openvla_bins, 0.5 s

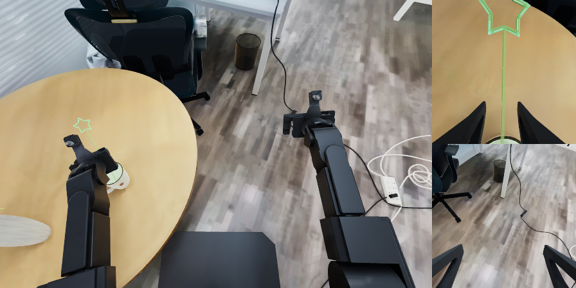R 286 -92 640, 8 -47 88, 99 -7 -12, 99. L -366 33 608, -34 -37 87, 89 -43 16, 39. Base. Camera 670, 1 -48 -88

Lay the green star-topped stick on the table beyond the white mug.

128 128 128 128 128 128 253 127 126 127 129 127 128 0 128 128 128
